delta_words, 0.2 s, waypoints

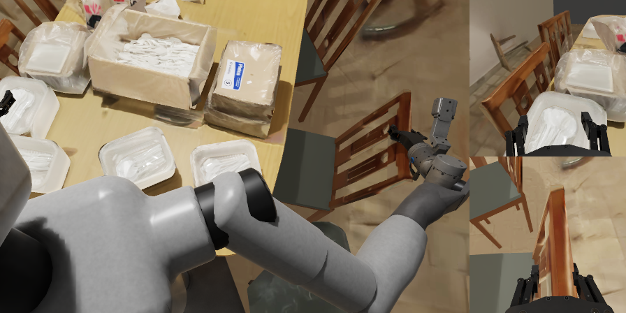R 517 745 397, 17 62 76, 98 -2 -21, 40. L -614 704 448, -22 28 94, 97 0 22, 72. Camera 858, 4 92 38, 100 -5 0

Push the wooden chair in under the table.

R left 16 down 3 away 5 ccw 1 tipleft 1 close 40
